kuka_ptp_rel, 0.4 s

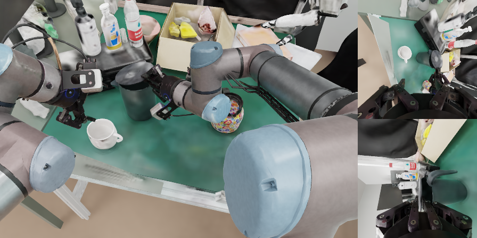R joints 100 -70 96 -2 59 78, 609 83 227, 68 66 -34, -24 -23 -94, 12. L joints 61 -114 125 -134 -96 87, 435 188 318, 41 -34 -84, 78 -35 52, 87. Camera -3 -7 858, 58 -2 -82, -1 -100 1

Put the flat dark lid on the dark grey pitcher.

R: PTP_REL {A1 -0.29, A2 0.73, A3 1.95, A4 -2.61, A5 -0.27, A6 -0.13}
R: GRIP(12.4)
L: GRIP(87.6)
